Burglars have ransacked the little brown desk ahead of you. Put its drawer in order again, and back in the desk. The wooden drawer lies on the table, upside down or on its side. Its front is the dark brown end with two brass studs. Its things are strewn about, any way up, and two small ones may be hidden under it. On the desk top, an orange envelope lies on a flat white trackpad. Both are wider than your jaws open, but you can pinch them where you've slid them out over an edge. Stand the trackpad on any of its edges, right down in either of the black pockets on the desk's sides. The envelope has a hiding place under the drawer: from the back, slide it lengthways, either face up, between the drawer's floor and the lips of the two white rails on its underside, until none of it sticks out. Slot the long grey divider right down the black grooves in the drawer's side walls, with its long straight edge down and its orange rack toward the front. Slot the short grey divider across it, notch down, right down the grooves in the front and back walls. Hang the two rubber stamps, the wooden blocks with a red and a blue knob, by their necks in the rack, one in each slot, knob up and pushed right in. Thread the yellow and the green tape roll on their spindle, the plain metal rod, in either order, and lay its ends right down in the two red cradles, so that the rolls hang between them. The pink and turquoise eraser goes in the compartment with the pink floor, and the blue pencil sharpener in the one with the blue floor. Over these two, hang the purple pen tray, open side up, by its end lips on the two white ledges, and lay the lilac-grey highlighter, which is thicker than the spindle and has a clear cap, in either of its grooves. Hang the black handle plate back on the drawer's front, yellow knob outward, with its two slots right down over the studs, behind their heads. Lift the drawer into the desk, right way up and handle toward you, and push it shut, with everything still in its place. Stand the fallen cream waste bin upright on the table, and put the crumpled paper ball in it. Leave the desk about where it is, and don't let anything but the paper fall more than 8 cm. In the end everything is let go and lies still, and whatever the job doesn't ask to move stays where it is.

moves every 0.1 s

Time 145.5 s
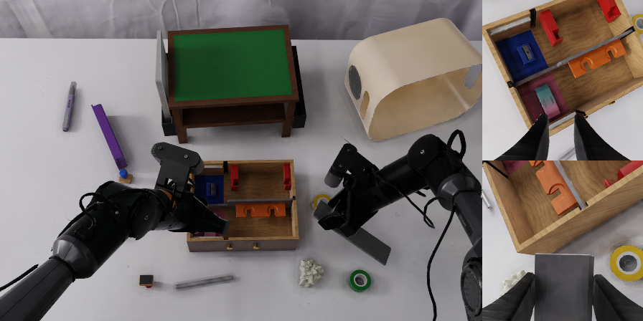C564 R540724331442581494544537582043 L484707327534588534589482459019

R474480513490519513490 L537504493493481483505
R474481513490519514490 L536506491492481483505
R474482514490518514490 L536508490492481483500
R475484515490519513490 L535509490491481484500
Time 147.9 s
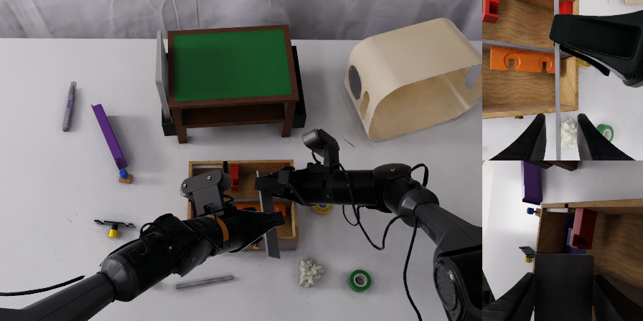C564 R512719343417550524554583513043 L508709322548578541584446504023

R499493503
R499493502
R499494502
R499494501
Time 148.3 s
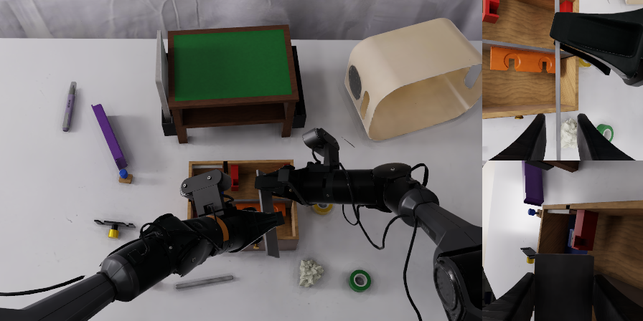C564 R512718343416549524553584513043 L508709322548578541584446504023

R498495501
R499497500
R500498500
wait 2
L503506504
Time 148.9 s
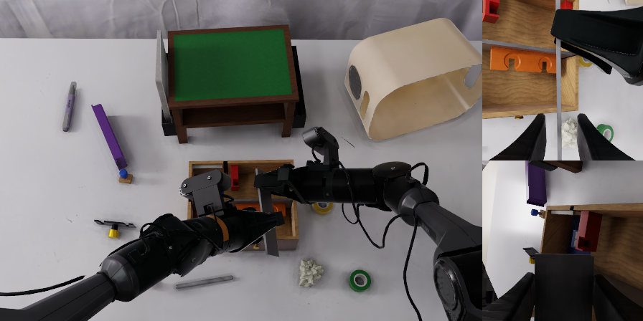C564 R511718343416549524552584514043 L508709322548578541584446504023

L505510507
L506512508
L505507506
L505504506
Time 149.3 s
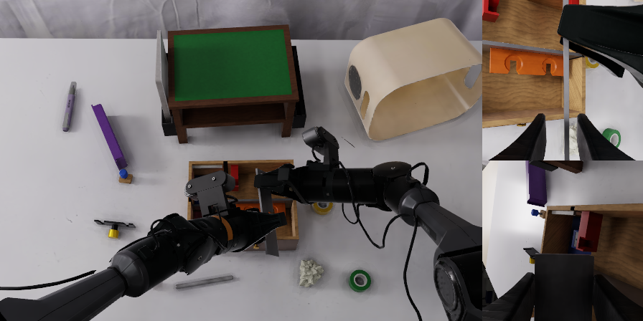C564 R511717344416549524552584514043 L509714324547579540585448504023

L505503506500500499500
L506504507
L506503507
L507502508
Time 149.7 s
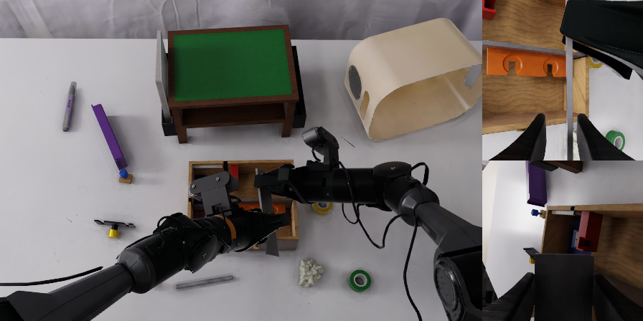C564 R511717344416548524552584514043 L510716324546579539585448503023

L506501507
L505499506
L504497505
L503496504
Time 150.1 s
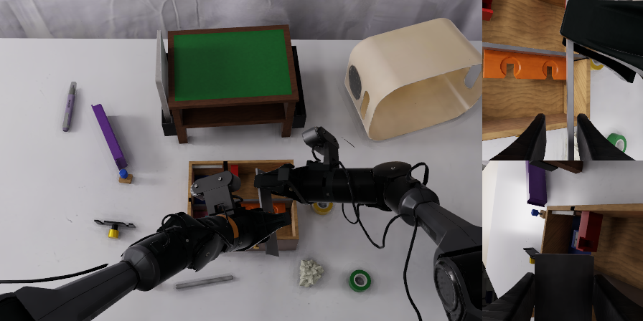C564 R511717344416548524552584514043 L511718325547579539585448503023

L503495504
L502495504
L502495504
L502497502
L501498502
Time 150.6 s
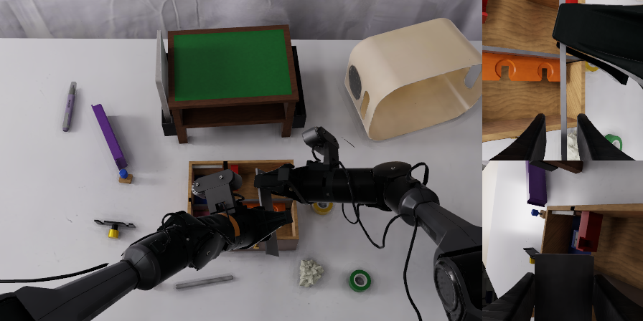C564 R511717344416548524552584514043 L512717326548579540585447503023

L500499501500500500477
L500500501500500500477
L499500500500500500491
hold
